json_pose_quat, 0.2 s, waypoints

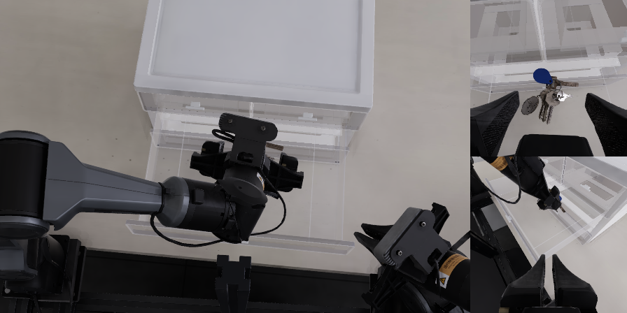R 56 -195 181, 46 62 -64, 81 -58 2, 9. L 179 -24 134, 62 -5 -78, -10 -99 -2, 90. Camera -131 -27 978, 34 3 -94, 9 -100 0
{"right": {"position": [0.056, -0.195, 0.181], "rotation": [0.186, -0.804, -0.417, -0.380], "gripper": 0.009}, "left": {"position": [0.179, -0.024, 0.134], "rotation": [0.009, 0.942, -0.052, 0.330], "gripper": 0.090}}

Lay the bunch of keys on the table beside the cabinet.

{"right": {"position": [0.055, -0.195, 0.181], "rotation": [0.189, -0.802, -0.416, -0.383], "gripper": 0.007}, "left": {"position": [0.182, -0.025, 0.136], "rotation": [0.011, 0.941, -0.051, 0.334]}}
